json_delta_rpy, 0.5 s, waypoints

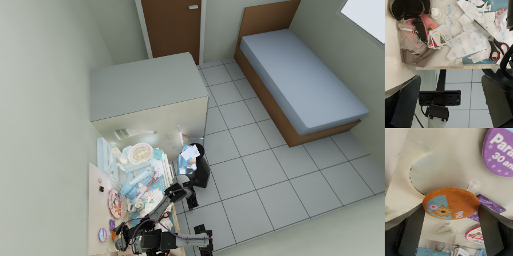R 524 -10 232, 98 0 -19, 10 -84 54, 74. L 275 110 317, 48 1 -87, -2 -100 -2, 87. Camera 76 157 1583, -15 -50 -85, -96 28 0

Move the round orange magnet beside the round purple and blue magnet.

{"right": {"position": {"x": -8.4, "y": -25.8, "z": 30.2}, "rotation": {"roll": 27.9, "pitch": 1.3, "yaw": -5.0}, "grip": 0.38}, "left": {"position": {"x": -0.1, "y": 0.1, "z": 0.1}}}
